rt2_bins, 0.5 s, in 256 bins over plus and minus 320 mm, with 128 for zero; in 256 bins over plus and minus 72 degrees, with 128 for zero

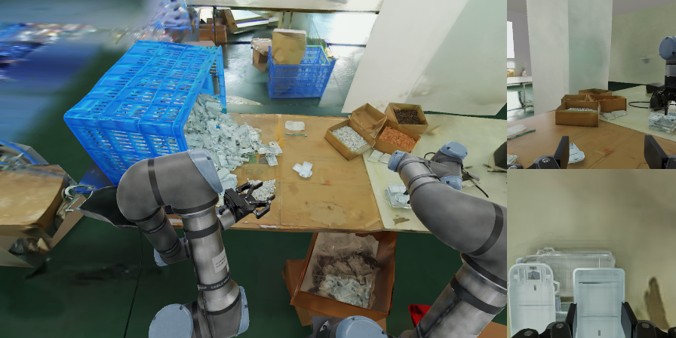R 554 -636 69, 0 0 -100, -100 -1 0, 43. L 450 4 223, 64 -77 0, -77 -64 0, 71. Camera -61 47 982, 63 1 -78, 5 -100 2

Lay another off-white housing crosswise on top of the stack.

0 128 128 123 128 128 128 246 128 128 128 128 128 128 51
